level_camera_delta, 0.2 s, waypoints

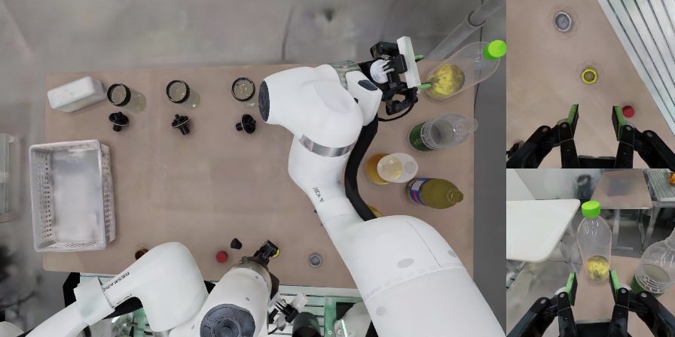R 245 671 200, 87 42 24, 25 4 -97, 48. L -89 742 -204, 0 100 0, -61 0 -79, 49. Camera 852, -14 99 1, 99 14 0

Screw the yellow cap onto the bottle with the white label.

R496498494499496505499 L509512501501499500499
